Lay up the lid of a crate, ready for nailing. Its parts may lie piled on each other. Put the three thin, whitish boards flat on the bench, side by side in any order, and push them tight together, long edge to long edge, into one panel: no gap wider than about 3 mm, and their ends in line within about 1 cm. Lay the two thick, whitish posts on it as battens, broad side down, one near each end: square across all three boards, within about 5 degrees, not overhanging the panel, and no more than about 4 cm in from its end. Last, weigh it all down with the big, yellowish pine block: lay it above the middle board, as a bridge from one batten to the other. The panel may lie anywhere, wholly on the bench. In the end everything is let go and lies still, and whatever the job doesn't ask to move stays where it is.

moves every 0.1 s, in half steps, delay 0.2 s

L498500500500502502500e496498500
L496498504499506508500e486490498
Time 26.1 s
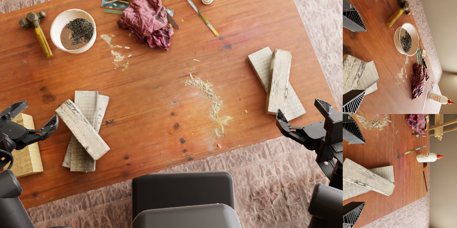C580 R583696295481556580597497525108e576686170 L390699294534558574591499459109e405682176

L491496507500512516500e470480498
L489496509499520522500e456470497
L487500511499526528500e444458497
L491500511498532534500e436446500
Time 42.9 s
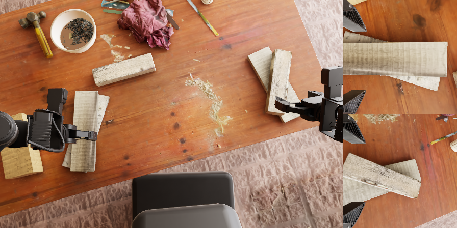C580 R586713304479585548598514516108e628625203 L411719269500600500600500500109e367623212

R502512518483518492500e483462573
R500508518483518490500e480466570
R495510511483516492500e478472566
R493510509485514492500e477476560
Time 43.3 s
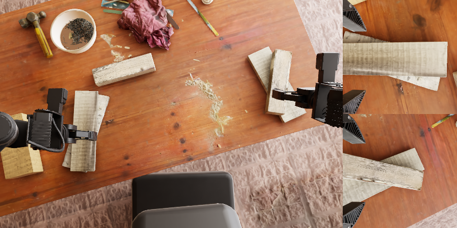C580 R586715307489592539599511500108e626616218 L411719269500600500600500500109e367623212

R493512507485514492500e475482555
R492512503485514492500e476486550
R490510503489512495500e477488544
R490506503491508495500e480490536
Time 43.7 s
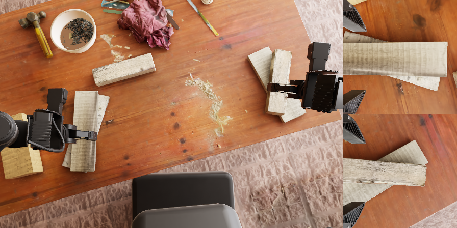C580 R585717308498596528599506488108e622612229 L411719269500600500600500500109e367623212

R496508500491506495500e483494528
R494504501494504497500e487498521
R496502502e493500511
Re497500506
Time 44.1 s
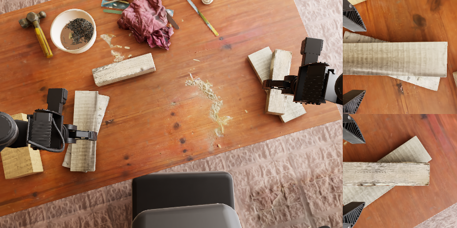C580 R583718308502598522598502482108e618610236 L411719269500600500600500500109e367623212

hold
hold
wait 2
R505506511498502498475
R506510521498502498475
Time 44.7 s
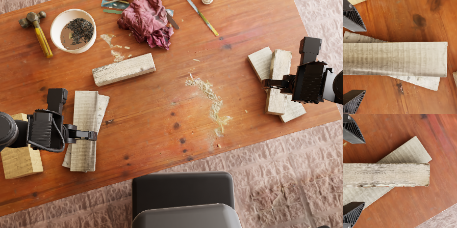C580 R582718309503598521598501482108e617610237 L411719269500600500600500500109e367623212

R508522535500500500479
R509530543500500500490
R508528531
R502524518
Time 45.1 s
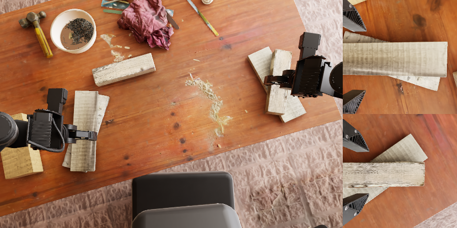C580 R584721314503598521598501481084e614610242 L411719269500600500600500500109e367623212

R503524510
R501522508
R500524504
R500524502
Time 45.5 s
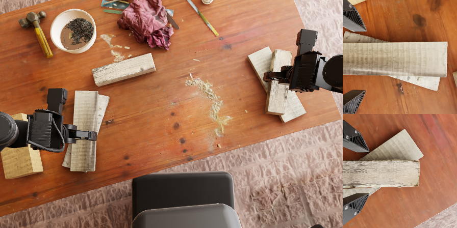C580 R585726318504598521598500481083e611611247 L411719269500600500600500500109e367623212

R500524500
R500522500
R500514500498500500460
R500506498498500500460
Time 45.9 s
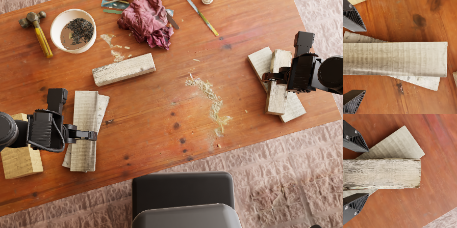C580 R585730318504598521598500481083e610613248 L411719269500600500600500500109e367623212

R498500498500500500460
R500500498500500500460
R500502498500500500460
R500500498500500500460
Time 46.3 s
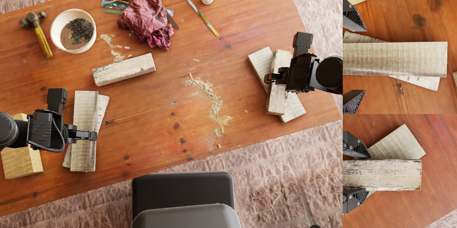C580 R585731318504598521598500480060e609614249 L411719269500600500600500500109e367623212

R500486498
R500470498
R500454504
R497446508
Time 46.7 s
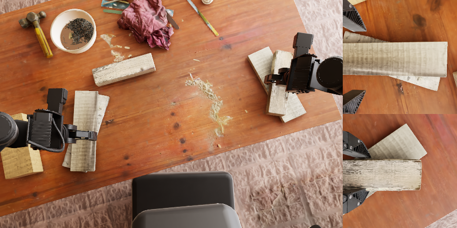C580 R585731318504598520598500481060e609614248 L411719269500600500600500500109e367623212

R497464510
R497482512
R497494506
R497494506
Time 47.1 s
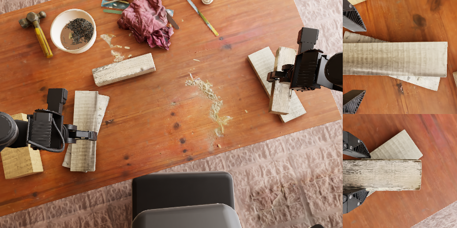C580 R585724318504598520598500481060e611610246 L411719269500600500600500500109e367623212

R497494506
R499494506
R500494504
R500496504
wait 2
